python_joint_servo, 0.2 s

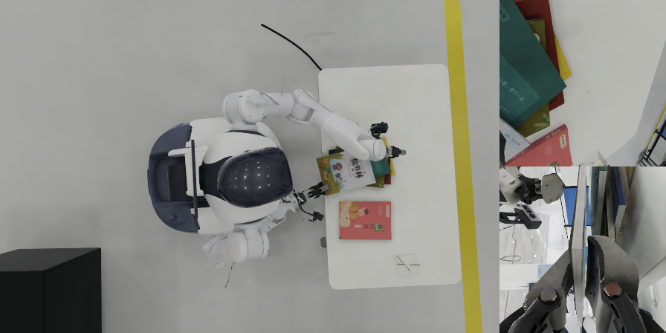R joints -122 -73 64 -105 -2 -17 -9, 355 -49 50, 93 38 -1, -1 -1 -100, 5. L joints 45 -84 -48 -70 -82 50 61, 615 85 118, 59 -1 -81, 81 -2 59, 125. Camera 2 -28 2010, 1 4 -100, 100 -3 1
right.servo_j([-2.122, -1.282, 1.114, -1.830, -0.033, -0.291, -0.150])
right.gripper.move(0.005)
left.servo_j([0.779, -1.474, -0.831, -1.213, -1.437, 0.881, 1.056])
left.gripper.move(0.125)

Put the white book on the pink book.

right.servo_j([-2.154, -1.224, 1.228, -1.898, 0.063, -0.262, -0.154])
right.gripper.move(0.000)
left.gripper.move(0.126)
